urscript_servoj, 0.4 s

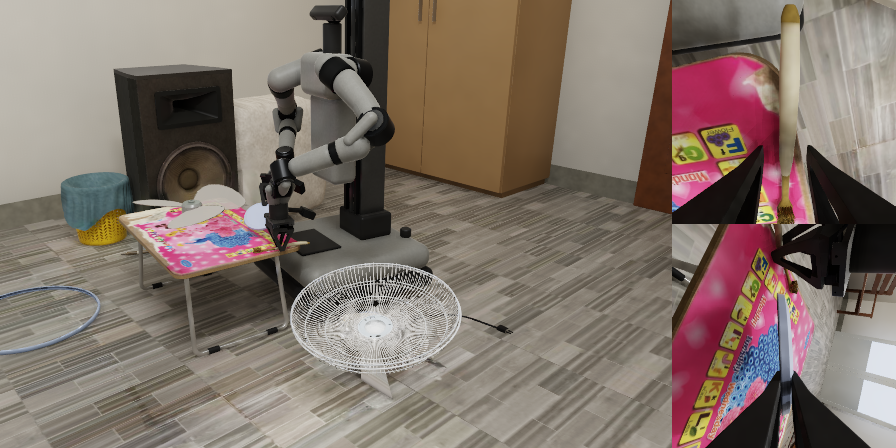R joints 22 62 -52 -138 -89 13 -10, 292 27 379, 60 65 -46, 32 33 89, 8. L joints -11 65 -42 -119 -78 -52 -53, 321 198 303, -1 0 -100, 13 99 0, 33. Torso joints 200. Base. Camera 991 1697 968, -47 -81 -34, -87 50 0
servoj([0.3825, 1.0829, -0.9145, -2.4097, -1.5489, 0.2334, -0.1801]) # right
rq_move(233) # right
servoj([-0.1949, 1.1261, -0.7315, -2.0795, -1.3573, -0.9136, -0.9335]) # left
rq_move(162) # left
set_torso([0.200])
set_base([0.000, 0.000, 0.0000])

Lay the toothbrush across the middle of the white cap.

rq_move(255) # right
servoj([-0.1950, 1.1232, -0.7318, -2.0784, -1.3550, -0.9231, -0.9339]) # left
rq_move(255) # left
set_base([0.000, 0.000, -0.0007])
